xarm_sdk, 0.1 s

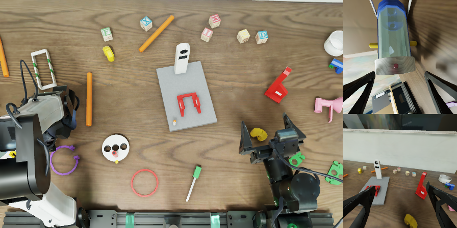R 242 -219 194, 99 16 -6, 17 -98 8, 101. L 195 429 79, -29 85 -44, 16 -41 -90, 101. Camera 40 33 856, 32 -3 -95, 0 -100 4
right.set_servo_cartesian([242.1, -219.3, 193.6, 128.1, -84.1, 61.3])
right.set_gripper_position(850)
left.set_servo_cartesian([194.7, 428.9, 78.9, -116.2, -1.1, 19.4])
left.set_gripper_position(849)

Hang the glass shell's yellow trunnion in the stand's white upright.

right.set_servo_cartesian([242.1, -219.4, 193.7, 127.9, -84.2, 61.5])
left.set_servo_cartesian([187.1, 439.4, 88.3, -113.3, 0.2, 18.0])
left.set_gripper_position(850)
